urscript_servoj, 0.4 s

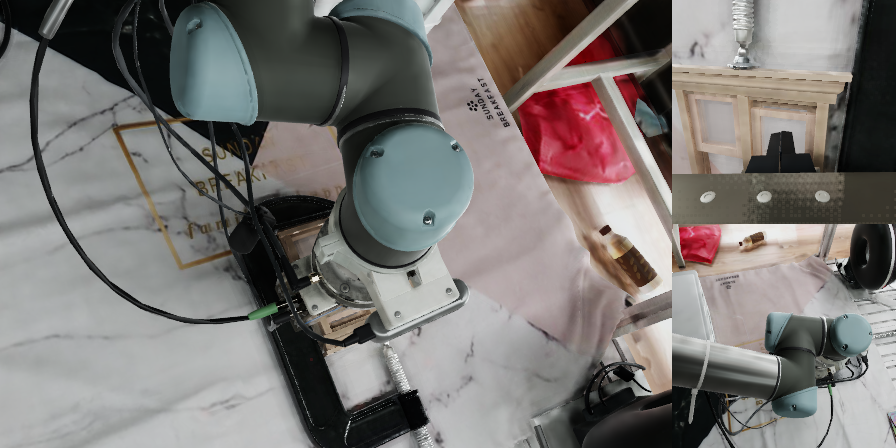R joints -15 -61 83 -108 -75 -17, 667 24 26, -1 28 -96, 3 -96 -28, 0. Camera 792 -366 765, -23 48 -84, 39 84 38
servoj([-0.2638, -1.0628, 1.4454, -1.8852, -1.3041, -0.3048])
rq_move(255)

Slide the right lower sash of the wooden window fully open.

servoj([-0.2554, -1.0298, 1.3976, -1.8665, -1.3052, -0.2967])
